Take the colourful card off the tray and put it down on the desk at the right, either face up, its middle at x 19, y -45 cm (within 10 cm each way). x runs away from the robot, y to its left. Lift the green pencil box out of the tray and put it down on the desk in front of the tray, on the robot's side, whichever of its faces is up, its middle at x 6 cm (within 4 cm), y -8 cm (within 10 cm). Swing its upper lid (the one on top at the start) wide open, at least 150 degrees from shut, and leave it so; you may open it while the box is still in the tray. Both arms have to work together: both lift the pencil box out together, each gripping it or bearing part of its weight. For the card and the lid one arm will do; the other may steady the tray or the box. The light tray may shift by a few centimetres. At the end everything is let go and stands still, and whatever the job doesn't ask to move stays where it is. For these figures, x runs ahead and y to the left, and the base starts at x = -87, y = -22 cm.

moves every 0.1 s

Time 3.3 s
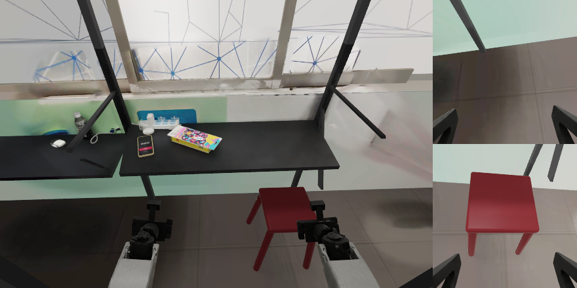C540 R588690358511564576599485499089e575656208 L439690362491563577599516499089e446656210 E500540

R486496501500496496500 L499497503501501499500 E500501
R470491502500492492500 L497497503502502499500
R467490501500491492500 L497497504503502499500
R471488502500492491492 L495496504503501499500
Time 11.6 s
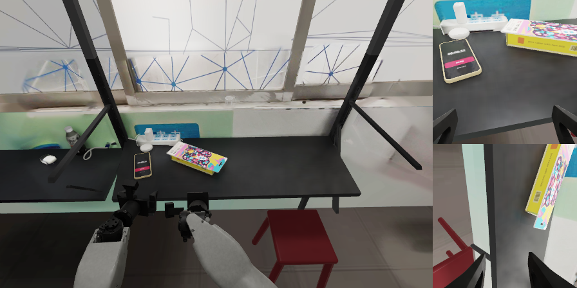C540 R483661364499565576497424565041e551650241 L430666381515531594599500484090e437652222 E500540

B520502502
B520503502
B521503501
B521503501
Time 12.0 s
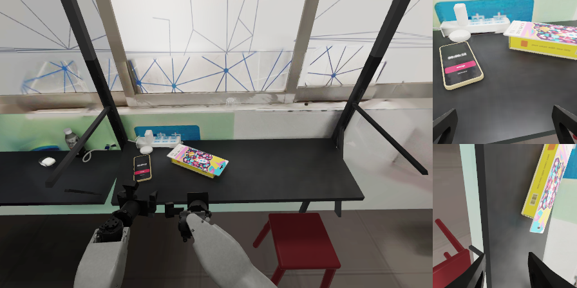C541 R486662365497565576496424565041e557651243 L433668381513531594599500486090e443654222 E500540

B521503501
B520502501
B520502502
B520502502
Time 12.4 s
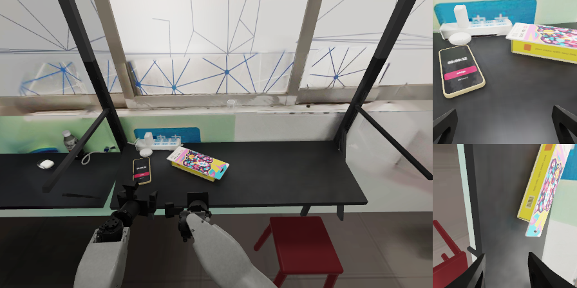C541 R482665360498565576497424565041e550654237 L429671377515531594599500484090e436657217 E500540

B520502502
B520503501
B520503501
B520503501
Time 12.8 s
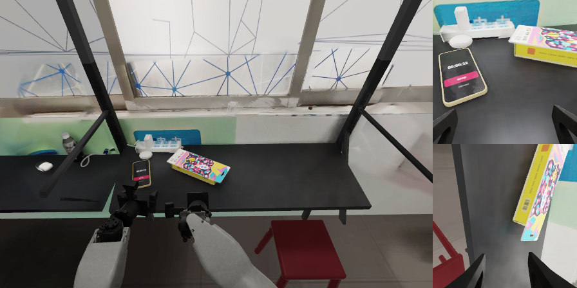C540 R482662364498565576497424565041e551652241 L429668381515531594599500485090e436654221 E500540

B520502501
B520502501
B520502502
B520502502
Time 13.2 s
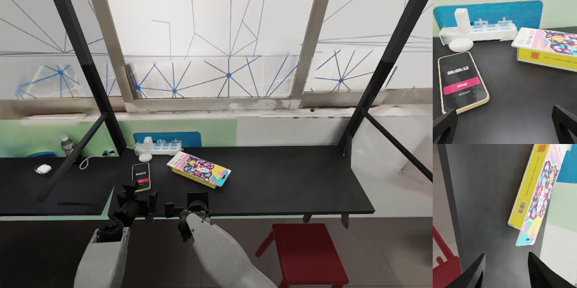C540 R486660363498565576496424565041e556649241 L433666380514531594599500485090e441652220 E500540

B520503502
B520503501
B520503501
B521503501
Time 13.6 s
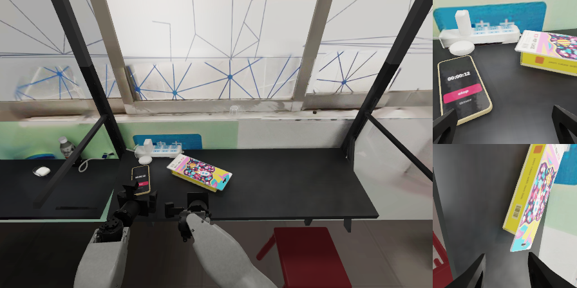C540 R485662363498565576497424565041e554651240 L432668380515531594599500485090e440654220 E500540

B521502501
B521502502
B520502502
B520502502
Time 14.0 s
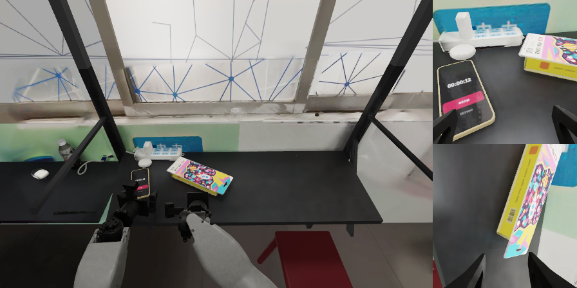C539 R483662363498565576497424565041e552651240 L430668380515531594599500485090e437654220 E500540

B520503501
B520503501
B520503501
B520502501
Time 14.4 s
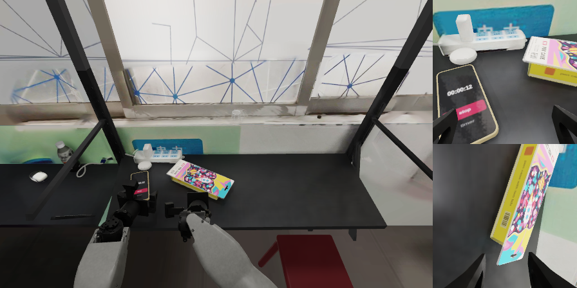C540 R484661363497565576496424565041e555650241 L431667379514531594599500486090e441653220 E500540

B520502502
B520502502
B520502501
B520503501
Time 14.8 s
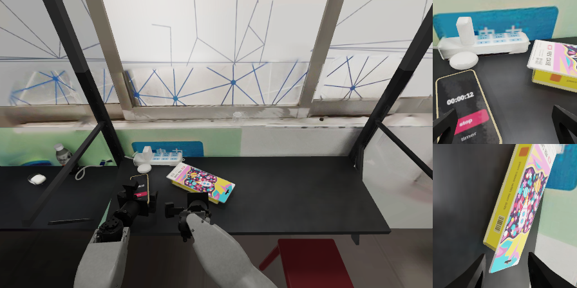C540 R486662363499565576497424565041e555651240 L434668380515531594599500484090e440654220 E500540

B520503501
B520503502
B521502502
B521502502
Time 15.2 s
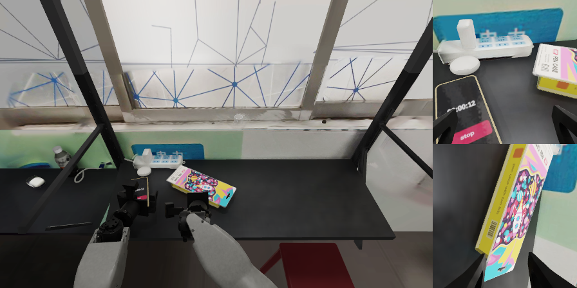C540 R487661361497565576496424565041e557650239 L434667378514531594599500486090e443653218 E500540

B521502501
B515502501
B510502501
B505502500
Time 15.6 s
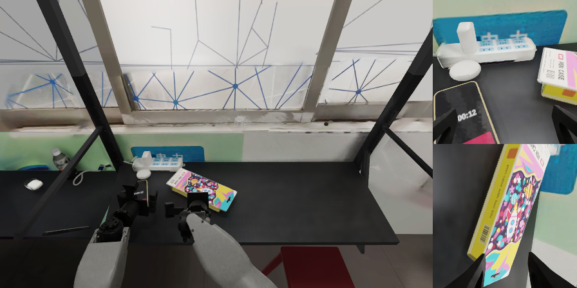C541 R484658361498565576496424565041e554647239 L431664377514531594599500485090e440650218 E500540

hold
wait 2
R500502515
R500504530
R500502534
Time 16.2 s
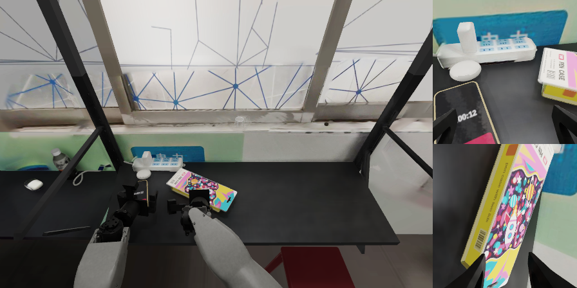C541 R485661368498566576496424565041e552645242 L431664377514531594599500485090e440650218 E500540

R497497534
R496499535
R496501531
R500502533
